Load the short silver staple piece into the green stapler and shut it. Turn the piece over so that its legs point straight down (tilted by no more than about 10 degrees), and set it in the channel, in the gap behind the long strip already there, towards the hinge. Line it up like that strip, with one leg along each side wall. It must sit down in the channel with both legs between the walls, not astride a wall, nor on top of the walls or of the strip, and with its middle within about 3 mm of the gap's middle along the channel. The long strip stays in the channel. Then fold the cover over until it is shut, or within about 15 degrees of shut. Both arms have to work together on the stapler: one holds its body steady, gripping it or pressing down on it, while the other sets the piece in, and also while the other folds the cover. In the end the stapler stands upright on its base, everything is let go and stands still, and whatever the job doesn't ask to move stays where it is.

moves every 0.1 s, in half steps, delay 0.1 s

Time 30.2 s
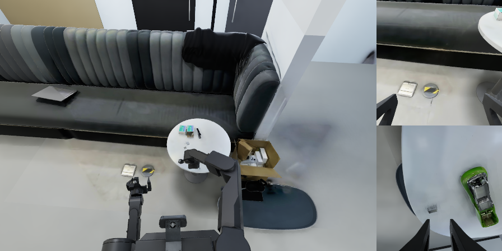C552 R516804400537592510514484598022e548715355 L421796375494535593600501506099e415795255

R507504485511524520500 L553496534497526503500
R499504487506518516500 L544496533497524503500
R496506485505516518500e527500493 L539490539500522504500
R498512484508522521500e535504491 L553500539497528503500
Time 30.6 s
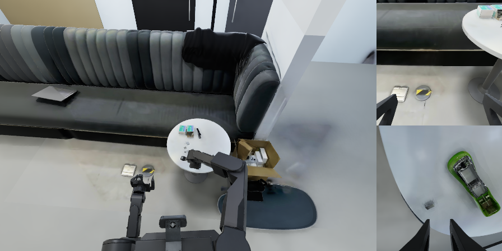C552 R515802400526596513532479592022e556714354 L429795380508536593599503490099e413794260

R509508484506516511500 L545504531497522503500
R511508485506518511500 L539498535498520504500
R502508486510522517500 L550502535497528503500
R502512481504516515500 L540500533498522504500
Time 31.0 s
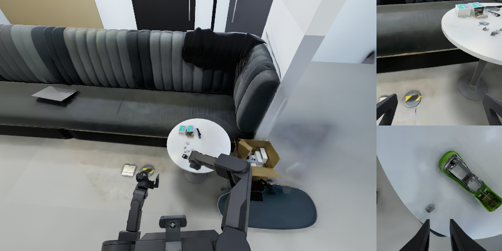C552 R516802399520596519547474584022e561714352 L441796385525539589596503471099e410793268

R505514480504516515500 L535498535498520504500
R499510487509524519500 L553504534496528505500
R501510483504516515500 L540502533497522503500
R504512482504516515500 L538496537499520502500
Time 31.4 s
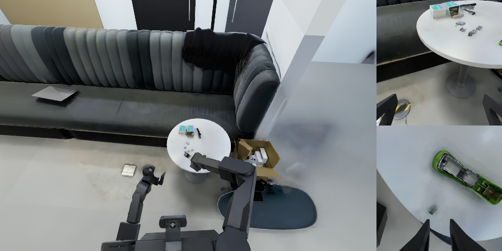C552 R517802398513597522559474577022e567717350 L450794392539539583590504456099e407791279

R501510487509524519500 L547506536496526505500
R503510484504518515500 L539504531497522503500
R504512482505516513500 L537498534499516502500
R499508487508520517500 L549508533497518503500
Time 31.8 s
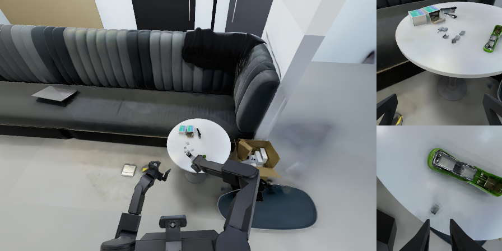C552 R517802398507595529571475565022e572720348 L458794397550541576582505443099e407788290

R503510484506516516500 L555506533495518502500
R505510485506518516500 L558498541498508499500
R505508485508522517500 L564506542
R503510484506518516500 L568512535
